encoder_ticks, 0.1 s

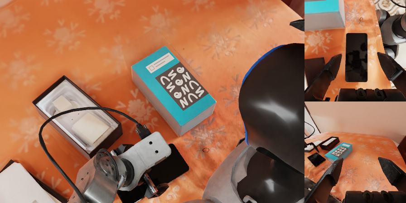R joints 17 -15 -72 -40 23 48 83, 164 -276 174, 88 40 -24, 40 -92 -4, 82. L joints -68 86 -83 -37 -42 22 -40, 169 83 55, -10 -57 -81, -99 15 2, 81. Camera 6 225 786, 34 -29 -89, -65 -76 0
2242,1877,1228,1589,2306,2589,2994,82,1278,3023,1099,1623,1574,2294,1594,81

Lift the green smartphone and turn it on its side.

2242,1877,1228,1589,2306,2589,2994,82,1316,2984,1078,1662,1610,2257,1630,82
